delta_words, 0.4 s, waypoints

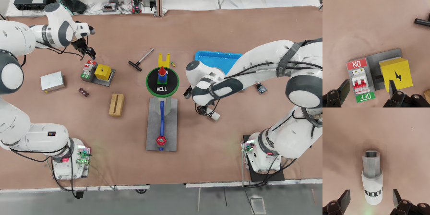R 262 1063 404, 39 87 -29, 59 0 81, 72. L -438 958 703, 9 100 2, 88 -7 -47, 66. Camera 1120, -2 93 37, 100 2 0

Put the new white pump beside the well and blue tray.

R right 13 down 37 near 10 tipaway 1 tipleft 1 open 1 L right 53 up 58 near 32 tipaway 1 cw 16 tipright 9 close 1
